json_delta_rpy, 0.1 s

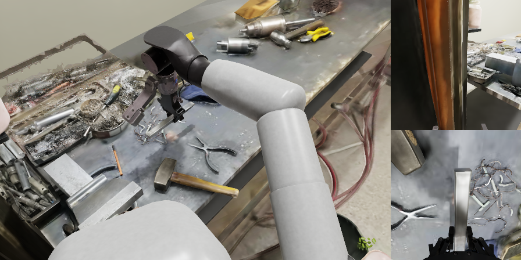R 602 -243 106, 14 -10 -99, 93 35 10, 20. L 250 436 131, 89 -35 -28, -37 -93 1, 71. Camera -43 -10 795, 61 -29 -74, -44 -90 -1

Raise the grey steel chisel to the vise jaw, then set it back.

{"right": {"position": {"x": -0.1, "y": 0.3, "z": -6.1}, "grip": 0.00}}
